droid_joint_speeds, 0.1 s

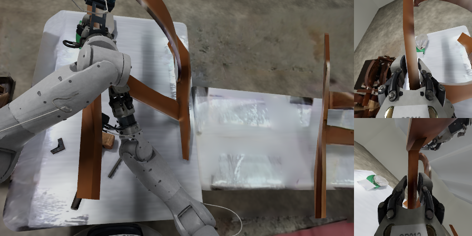R joints -56 -86 42 -73 -130 30 3, 589 70 289, 75 37 55, -19 -68 71, 25. L joints -3 -75 -19 -68 51 43 -73, 693 135 426, 89 25 -38, 13 -94 -30, 29. Camera 148 8 951, 44 -20 -88, -2 -98 21

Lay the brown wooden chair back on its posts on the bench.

[0.01, -0.02, 0.03, 0.02, 0.01, 0.06, -0.03, 0.49, 0.01, 0.01, 0.00, -0.01, 0.01, 0.01, -0.02, 1.00]
